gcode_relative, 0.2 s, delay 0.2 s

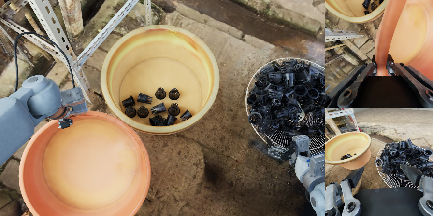R 416 -322 389, 78 23 -59, 28 -96 1, 101. L 401 395 435, 9 4 -100, -92 -38 -10, 15. Camera 111 66 1452, 33 2 -94, 7 -100 0

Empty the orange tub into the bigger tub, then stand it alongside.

T2 G91 G1 X-7.8 Y17.4 Z-54.4 A-2.2 B3.9 C4.5 S0.0
